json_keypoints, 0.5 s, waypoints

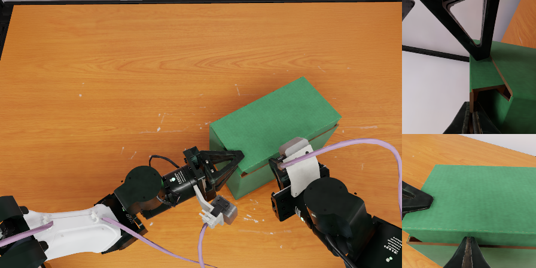R 219 -125 183, 77 43 -48, 49 -87 0, 0. L 234 -59 185, 45 -89 0, -16 -9 -98, 2. Camera -7 -6 850, 40 2 -92, 0 -100 -2
{"right": {"points": [127.1, -175.7, 240.5, 214.6, -115.8, 183.4, 224.3, -133.3, 183.5]}, "left": {"points": [179.4, 48.3, 184.0, 231.9, -59.7, 173.6, 235.5, -57.8, 195.6]}}

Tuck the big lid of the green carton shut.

{"right": {"points": [131.1, -172.6, 239.8, 218.7, -112.5, 183.2, 228.4, -130.0, 183.2]}, "left": {"points": [181.0, 48.8, 187.1, 236.7, -57.5, 178.1, 240.6, -55.3, 197.6]}}
